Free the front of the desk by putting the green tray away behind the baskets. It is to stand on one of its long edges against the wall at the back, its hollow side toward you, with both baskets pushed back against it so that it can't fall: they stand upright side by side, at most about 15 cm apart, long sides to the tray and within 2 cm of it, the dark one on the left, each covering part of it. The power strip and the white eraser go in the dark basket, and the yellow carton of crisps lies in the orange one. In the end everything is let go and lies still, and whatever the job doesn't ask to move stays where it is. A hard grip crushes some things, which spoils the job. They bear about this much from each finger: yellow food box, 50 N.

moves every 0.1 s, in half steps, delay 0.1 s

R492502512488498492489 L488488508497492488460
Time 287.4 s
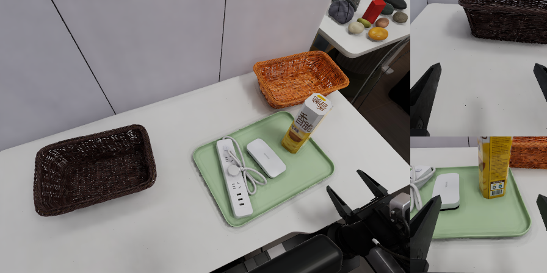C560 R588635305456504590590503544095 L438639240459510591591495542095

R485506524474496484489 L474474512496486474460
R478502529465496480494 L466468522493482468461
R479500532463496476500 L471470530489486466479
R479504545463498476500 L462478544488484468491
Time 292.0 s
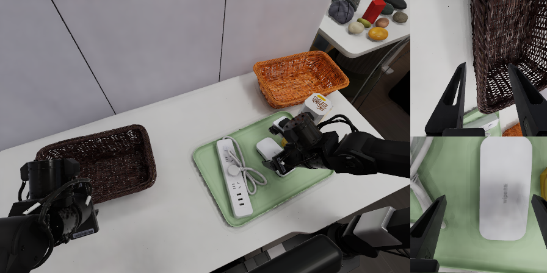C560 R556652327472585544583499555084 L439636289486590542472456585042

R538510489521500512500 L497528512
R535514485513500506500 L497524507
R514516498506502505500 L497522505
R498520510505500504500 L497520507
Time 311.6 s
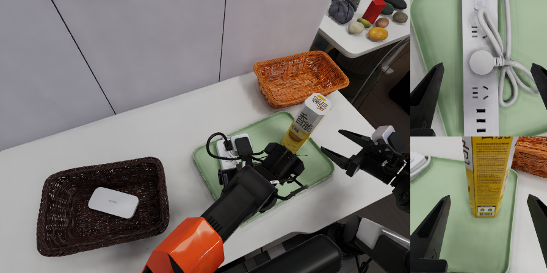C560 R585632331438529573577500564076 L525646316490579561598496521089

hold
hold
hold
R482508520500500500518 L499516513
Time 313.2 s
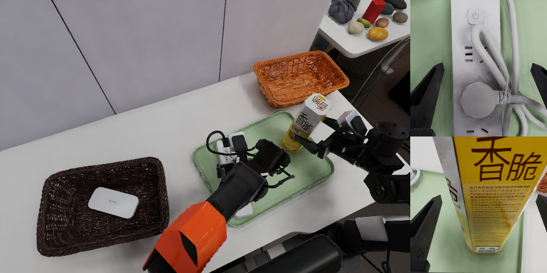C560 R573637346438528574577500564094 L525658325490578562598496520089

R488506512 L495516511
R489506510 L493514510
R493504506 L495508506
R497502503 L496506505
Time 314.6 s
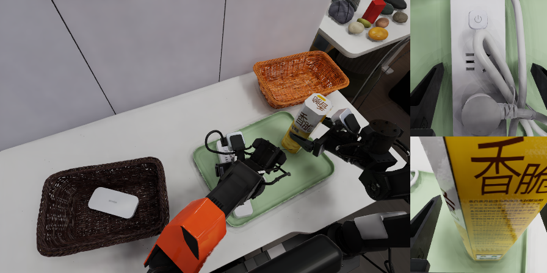C560 R571638347438528573577500564094 L524661327490579561598496520089

R502500501500500500460 L500500500500498500460
R500500500500500500460 L500500500500500500471
R500500500500500500475 L500500500500500500480
R501500498500500500481 L499500497500500500480
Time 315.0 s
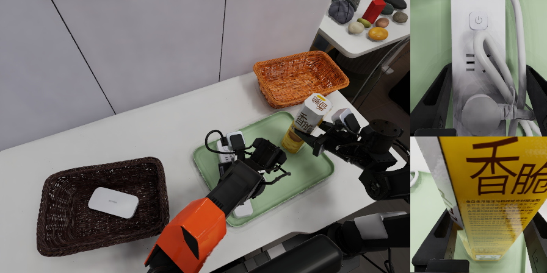C560 R572638347438528573577500564053 L524661327490579561598496521068

R501500498500500500483 L500498500500500500480
R500500500500500500483
R500502500500500500483
R503454493 L496454494503500497490
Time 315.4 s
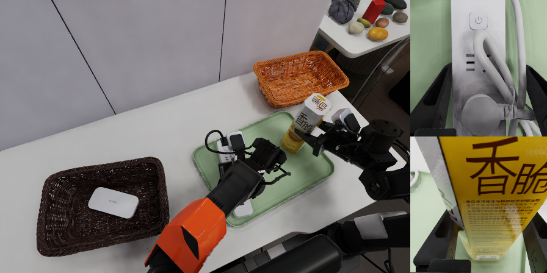C560 R572638347438528573577500564053 L524661327490579561598496521068

R507408485 L491408485506500496490
R505414485506500501490 L494418489507500494490
R503436495515500500490 L505436504513498491490
R502478496509500500490 L504468506509498495490
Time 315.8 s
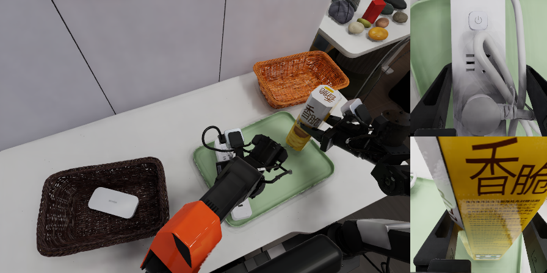C560 R572628346439530573577501564053 L522653325491579561598496521068

R500492500 L503484503
R500492500 L503484503
R500492500 L505482504
R500494500 L504484502
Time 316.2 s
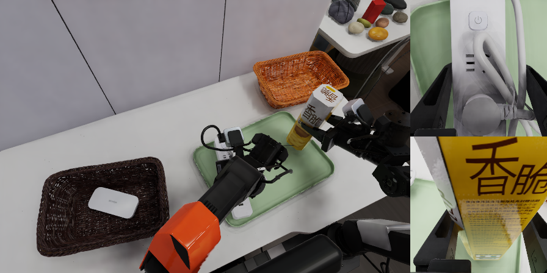C560 R572628345439529573577501564053 L522652325490578561598496521068

R499494502 L504488502
L503494499
L502496501
hold
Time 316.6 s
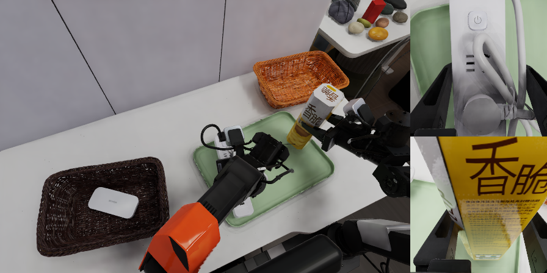C560 R572627346439529574577500564053 L522651325491578562598495521068

hold
hold
hold
hold
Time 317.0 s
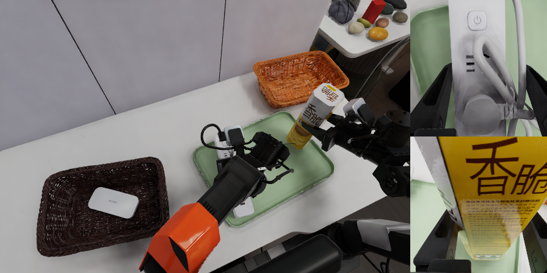C560 R572627346439529574577500564053 L522650325491578562598495521068

hold
hold
hold
hold
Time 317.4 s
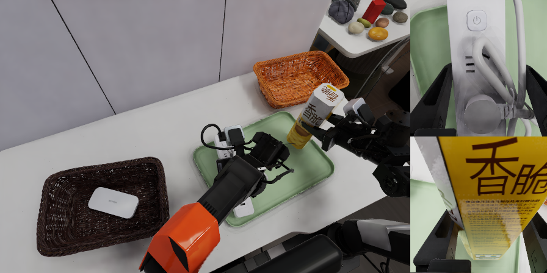C560 R572627346439529574577500564053 L522650325491578562598495521068

hold
hold
hold
hold
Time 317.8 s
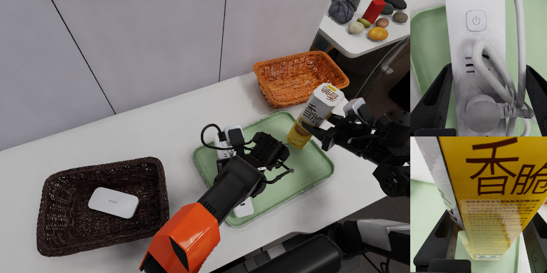C560 R572627346439529574577500564053 L522651325491578562598495521068

hold
hold
hold
hold
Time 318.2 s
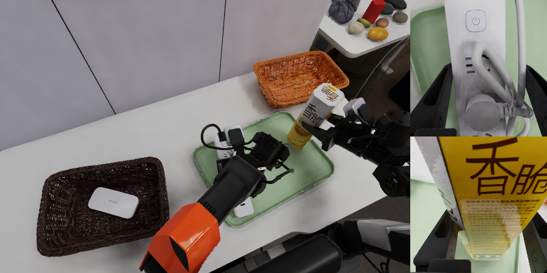C560 R572627346439529574577500564053 L522651325491578562598495521068

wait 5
L493506497496502498490
L483512494492502494490
L484522497490500498490
L484530501492498503490
L492524503
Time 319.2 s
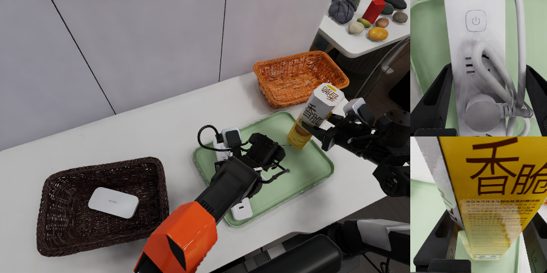C560 R572627346439529574577500564053 L522653324493580559598494520068

L495530502494500504490
L495532502491500505490
L493534501491500505490
L493528501494500504490
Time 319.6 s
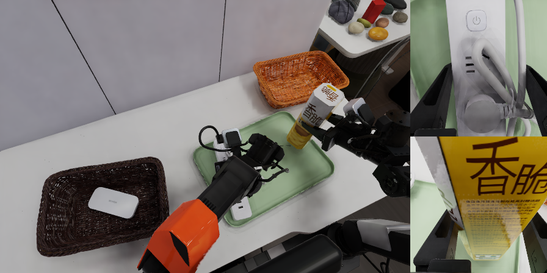C560 R572627346439529574577500564053 L522656325492581558598495520068

L494528499494500504490
L494526499494500504490
L495530497494500504490
L495532497492500503490
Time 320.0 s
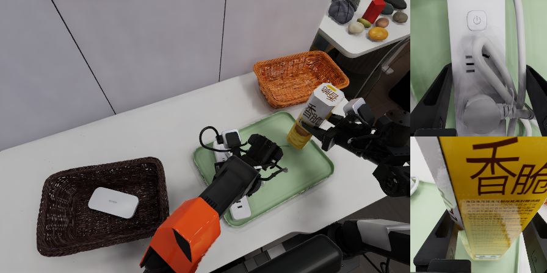C560 R572627346439529574577500564053 L522659325491582557598496521068

L496524498494500504490
L495520497494500504490
L495514497
L495510497
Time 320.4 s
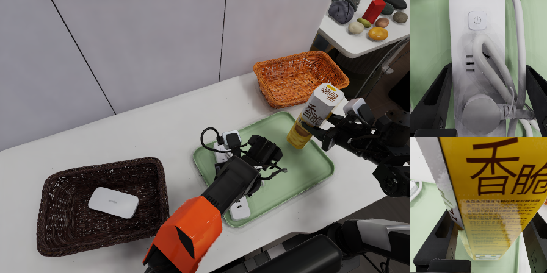C560 R572627346439529574577500564053 L522660325490582556598497521068

L495510497
L495510497
L496508498
L496508498
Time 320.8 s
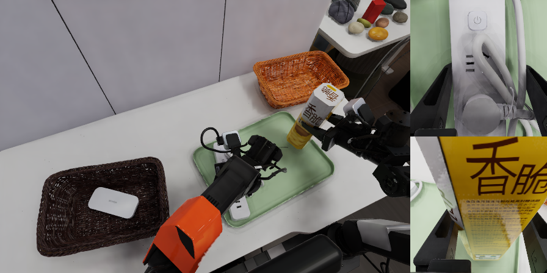C560 R572627346439529574577500564053 L521661325490583555598498521068

L496506498
L496504500
L496504498
L496504498
hold
L497502501500500500514
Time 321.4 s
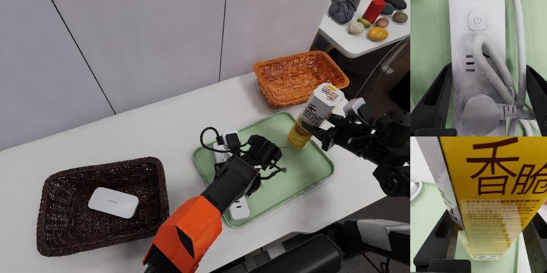C560 R572627346439529574577500564053 L521661325490583555598498520068

L497502501500500500514
L500500500500500500511
L504498500
L507498499
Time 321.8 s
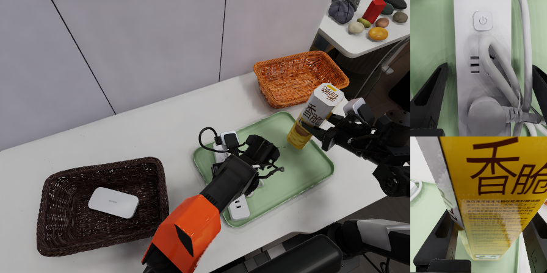C560 R572627346439529574577500564053 L520661325490583554598499521080

L505498498
hold
L500502504503498503500
L500508509506496507500
L501510512507496508500
L503514503504498506500
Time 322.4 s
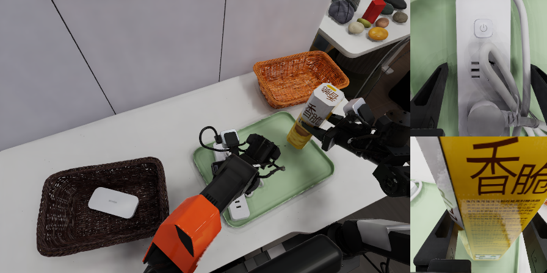C560 R572627346439529574577500564053 L520661327486581557597501523080

L504508500
L503502499
hold
hold
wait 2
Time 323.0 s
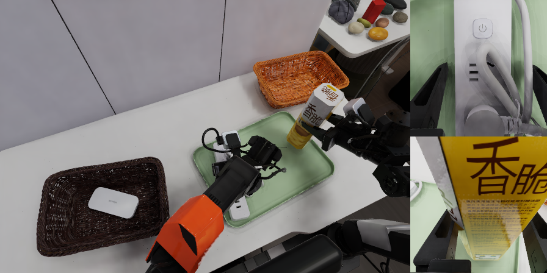C560 R572627346439529574577500564053 L520662327485581557597501523080

hold
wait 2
L500500500500500500467
L500500500500500500467
L500500500500500500479
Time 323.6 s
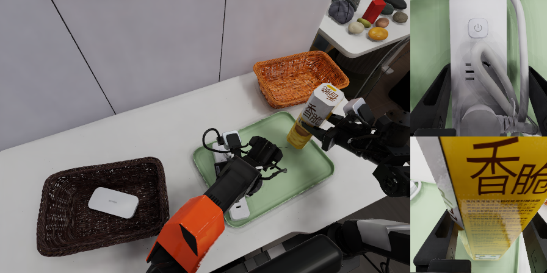C560 R572627346439529574577500564053 L520662327485580558597501523067

L500500500498500499480
L500502500498500499480
L498502499500500500480
L494456493506500496490
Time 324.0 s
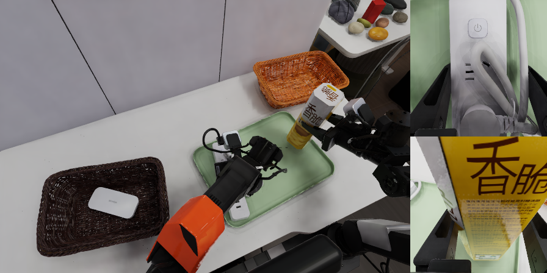C560 R572627346439529574577500564053 L520662327485580558597501523067

L491408485513500491490
L496418489512500492490
L504434502512500492490
L504466506507500494490
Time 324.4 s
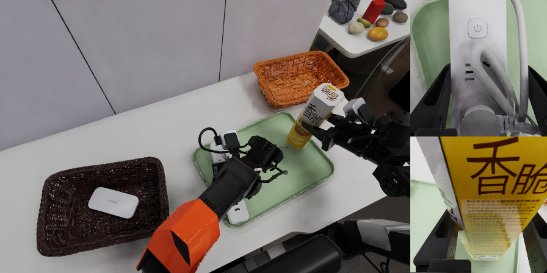C560 R572627346439529574577500564053 L519654325487579560597499523068

L501484503
L503484503
L502484505506500496490
L502482505506500496490
